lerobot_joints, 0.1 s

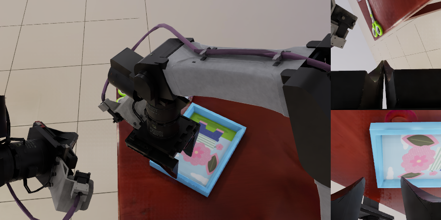R joints 44 113 85 -61 0 -9, 247 -30 53, 2 1 -100, 80 -61 1, 54. L joints -3 57 30 -21 40 118, 277 161 118, 46 -67 -58, -45 38 -81, 0. Camera -85 27 653, 61 -6 -79, -10 -100 0
{"right_j1.pos": 44.1, "right_j2.pos": 112.7, "right_j3.pos": 84.9, "right_j4.pos": -60.8, "right_j5.pos": 0.3, "right_j6.pos": -8.6, "right_grip.pos": 62, "left_j1.pos": -3.0, "left_j2.pos": 57.3, "left_j3.pos": 29.5, "left_j4.pos": -21.3, "left_j5.pos": 40.2, "left_j6.pos": 118.2, "left_grip.pos": 0}

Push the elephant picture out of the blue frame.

{"right_j1.pos": 45.3, "right_j2.pos": 115.2, "right_j3.pos": 82.2, "right_j4.pos": -58.6, "right_j5.pos": 0.1, "right_j6.pos": -8.0, "right_grip.pos": 62, "left_j1.pos": -3.1, "left_j2.pos": 57.5, "left_j3.pos": 28.4, "left_j4.pos": -21.6, "left_j5.pos": 38.6, "left_j6.pos": 117.9, "left_grip.pos": 0}
